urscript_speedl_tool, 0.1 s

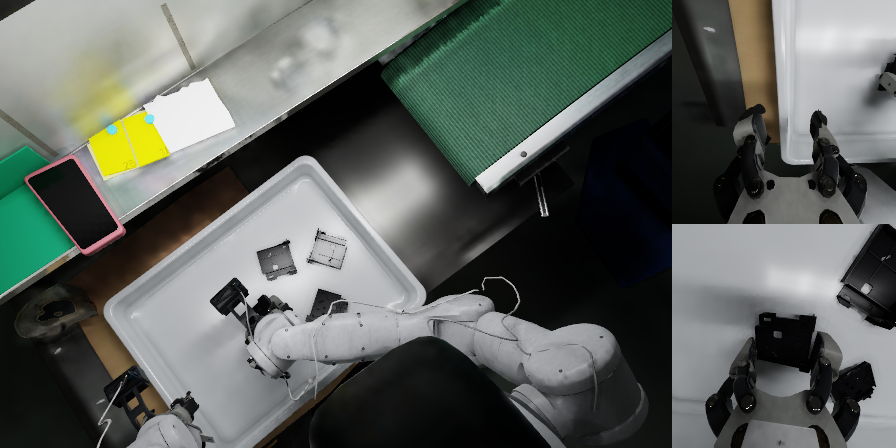R -150 1282 95, -25 94 24, 70 0 71, 78. L -303 1190 -81, -16 97 20, 78 0 63, 58. Camera 1305, 0 97 23, 100 0 0

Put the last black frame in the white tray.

speedl(in_tool([0.002, 0.000, -0.009, 0.03, -0.05, -0.06]), a=5) # right
rq_move(38) # right
speedl(in_tool([-0.003, 0.001, 0.017, 0.00, 0.00, 0.00]), a=5) # left
rq_move(129) # left
